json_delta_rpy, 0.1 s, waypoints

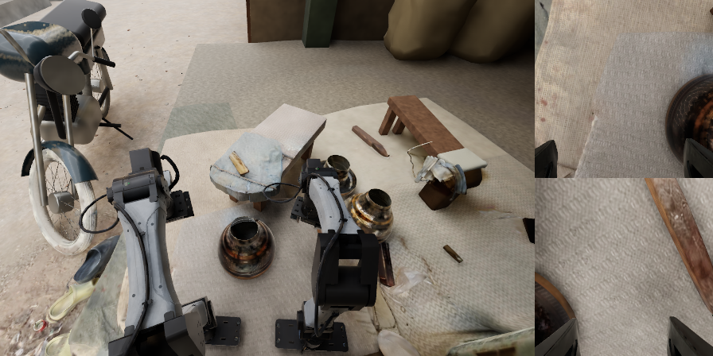R 293 -143 137, 10 -1 -100, -33 -94 -2, 56. L 220 247 266, 37 20 -91, 40 -91 -3, 79. Camera -120 -28 802, 67 3 -74, 5 -100 1

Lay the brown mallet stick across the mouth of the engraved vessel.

{"right": {"position": {"x": 5.0, "y": -34.0, "z": -17.9}, "rotation": {"roll": -0.3, "pitch": -1.6, "yaw": 13.3}}, "left": {"position": {"x": -0.3, "y": 0.1, "z": 0.2}, "rotation": {"roll": 0.1, "pitch": 0.2, "yaw": 0.1}, "grip": 0.82}}
